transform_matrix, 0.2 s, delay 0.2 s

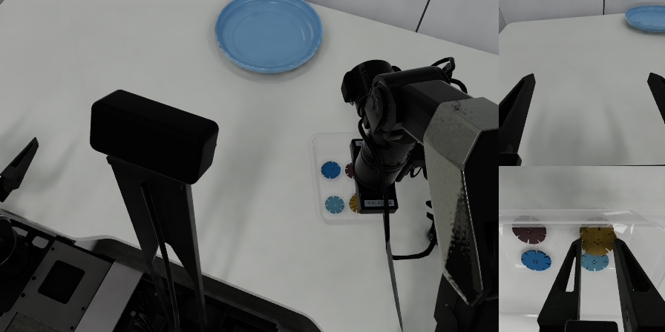R 262 -168 28, 1 1 -100, -92 -40 -1, 28. L 123 325 116, 100 -3 -3, -3 -100 -6, 97. Camera -92 -132 690, 45 18 -87, 37 -93 0
right matrix: 0.395 -0.918 0.006 0.262 -0.918 -0.395 0.013 -0.168 -0.010 -0.010 -1.000 0.028; gripper: 0.028
left matrix: 0.029 -0.034 0.999 0.123 -0.062 -0.998 -0.032 0.325 0.998 -0.061 -0.031 0.116; gripper: 0.097

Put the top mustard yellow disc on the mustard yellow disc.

right matrix: 0.394 -0.919 0.007 0.262 -0.919 -0.394 0.003 -0.167 0.000 -0.008 -1.000 0.020
